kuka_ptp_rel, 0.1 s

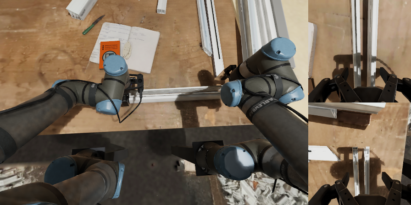R joints -83 -74 -137 -58 91 97, 334 -393 83, 0 0 -100, -100 0 0, 87. L joints -102 -91 -137 -42 92 78, 343 105 11, 0 0 -100, -100 -1 0, 87. Camera 82 0 728, 28 -5 -96, -6 -100 3

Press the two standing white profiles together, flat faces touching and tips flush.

R: GRIP(87.6)
L: PTP_REL {A1 0.00, A2 -0.67, A3 -0.30, A4 0.98, A5 0.00, A6 0.00}
L: GRIP(86.3)
